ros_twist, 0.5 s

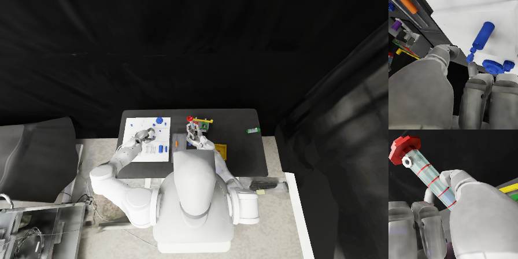R 522 13 194, 93 10 36, 3 -98 20, 21, tips -39 -81 196, -38 -109 196, -19 -77 100, 0 -79 94, 19 -84 81. L 483 315 78, 19 -54 -82, 94 34 0, 27, tips -43 80 196, -41 114 196, -17 76 101, 2 78 95, 22 81 85. Camera 48 -4 1268, 37 0 -93, -1 -100 -1

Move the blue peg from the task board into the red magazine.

right_twist: {linear: {x: 0.000, y: 0.000, z: 0.000}, angular: {x: 0.00, y: 0.00, z: 0.00}}
right_gripper: {position: 0.000}
right_thumb: {thumb_x: 0.000, thumb_y: 0.000, thumb_z: 0.000}
right_index: {index_x: 0.000, index_y: 0.000, index_z: 0.000}
right_middle: {middle_x: 0.000, middle_y: 0.000, middle_z: 0.000}
right_ring: {ring_x: 0.000, ring_y: 0.000, ring_z: 0.000}
right_little: {little_x: 0.000, little_y: 0.000, little_z: 0.000}
left_twist: {linear: {x: -0.006, y: 0.017, z: -0.004}, angular: {x: 0.00, y: 0.00, z: 0.03}}
left_gripper: {position: 0.030}
left_thumb: {thumb_x: 0.000, thumb_y: 0.000, thumb_z: 0.000}
left_index: {index_x: 0.000, index_y: 0.000, index_z: 0.000}
left_middle: {middle_x: 0.000, middle_y: 0.000, middle_z: 0.000}
left_ring: {ring_x: 0.000, ring_y: 0.000, ring_z: 0.000}
left_little: {little_x: 0.000, little_y: 0.000, little_z: 0.000}
